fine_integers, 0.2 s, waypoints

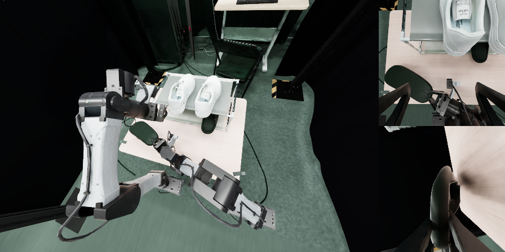R 197 338 111, 41 90 -12, -19 -4 -98, 20. L 274 277 316, 50 1 -87, 3 -100 0, 98. Camera 59 3 717, 40 23 -89, 27 -95 -13
19721,33849,11120,-16240,4820,-2062,2038,27360,27727,31611,-30309,-388,-8033,9812

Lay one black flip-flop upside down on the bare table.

19640,33760,10414,-16264,4686,-2026,0,27355,27724,31619,-30309,-388,-8035,9820
